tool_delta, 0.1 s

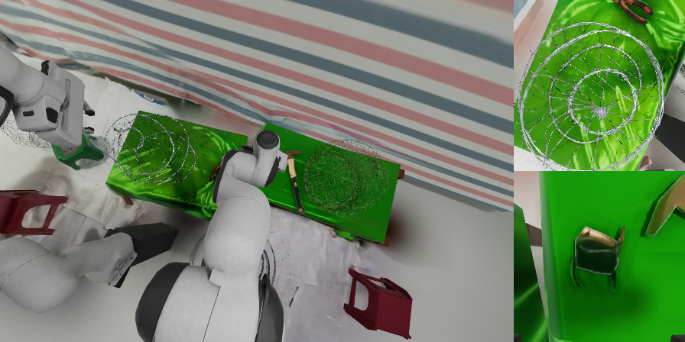R 29 797 213, -2 100 0, 93 2 -38, 78. L -493 491 260, 0 100 0, 16 0 -99, 45. Camera 900, 0 98 22, 100 0 0

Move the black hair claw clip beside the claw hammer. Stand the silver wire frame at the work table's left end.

R511498512498500501500
